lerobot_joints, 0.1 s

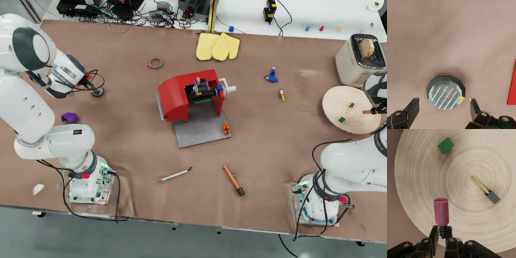R joints -19 6 -17 -141 -19 149 -118, 396 -835 108, -6 -21 -98, 98 19 -10, 12. L joints 12 6 -2 -152 -45 165 -85, 436 623 55, 21 -16 -96, 64 77 1, 73. Camera -283 28 1110, 44 3 -90, 9 -100 1
{"right_j1.pos": -18.7, "right_j2.pos": 5.8, "right_j3.pos": -17.0, "right_j4.pos": -140.6, "right_j5.pos": -19.4, "right_j6.pos": 148.9, "right_j7.pos": -118.2, "right_grip.pos": 14, "left_j1.pos": 12.5, "left_j2.pos": 6.2, "left_j3.pos": -2.2, "left_j4.pos": -151.8, "left_j5.pos": -45.5, "left_j6.pos": 165.2, "left_j7.pos": -85.1, "left_grip.pos": 85}

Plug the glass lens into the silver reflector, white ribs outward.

{"right_j1.pos": -18.7, "right_j2.pos": 4.7, "right_j3.pos": -17.0, "right_j4.pos": -141.6, "right_j5.pos": -19.3, "right_j6.pos": 149.0, "right_j7.pos": -118.6, "right_grip.pos": 0, "left_j1.pos": 12.5, "left_j2.pos": 5.7, "left_j3.pos": -2.1, "left_j4.pos": -152.3, "left_j5.pos": -45.4, "left_j6.pos": 165.2, "left_j7.pos": -85.1, "left_grip.pos": 86}
